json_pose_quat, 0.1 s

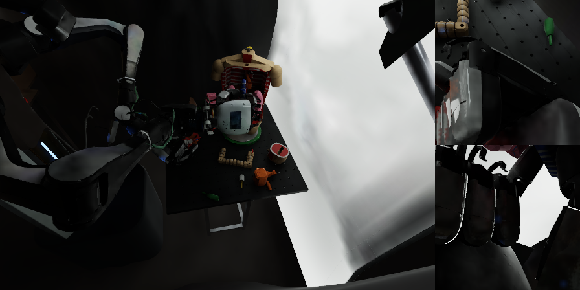R 539 -54 232, 50 74 45, -83 55 1, 14, tips 52 98 72, 53 59 76, 28 80 14, 41 79 -2, 54 79 -14. L 372 -37 55, 77 37 -52, 19 -92 -35, 31, tips 39 -102 74, 39 -44 76, 23 -73 15, 37 -72 0, 52 -72 -12. Camera 352 -564 630, 14 64 -76, 97 -23 -2
{"right": {"position": [0.539, -0.054, 0.232], "rotation": [0.748, -0.245, 0.466, 0.405], "gripper": 0.014, "thumb": [0.052, 0.098, 0.072], "index": [0.053, 0.059, 0.076], "middle": [0.028, 0.080, 0.014], "ring": [0.041, 0.079, -0.002], "little": [0.054, 0.079, -0.014]}, "left": {"position": [0.372, -0.037, 0.055], "rotation": [0.206, -0.873, -0.007, -0.443], "gripper": 0.031, "thumb": [0.039, -0.102, 0.074], "index": [0.039, -0.044, 0.076], "middle": [0.023, -0.073, 0.015], "ring": [0.037, -0.072, 0.000], "little": [0.052, -0.072, -0.012]}}

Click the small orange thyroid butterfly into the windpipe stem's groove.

{"right": {"position": [0.545, -0.039, 0.233], "rotation": [0.751, -0.243, 0.461, 0.406], "gripper": 0.000}, "left": {"position": [0.386, -0.012, 0.067], "rotation": [0.233, -0.844, -0.020, -0.482], "gripper": 0.015, "little": [0.053, -0.072, -0.012]}}
